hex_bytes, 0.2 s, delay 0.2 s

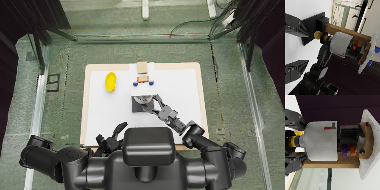R 23 1176 403, -77 0 64, 64 1 77, 59. L -56 1173 235, 61 25 75, 78 -38 -50, 62. Camera 1334, 1 94 34, 100 -1 0

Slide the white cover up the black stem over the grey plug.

7F780184680080080073B8008008008008008006A4
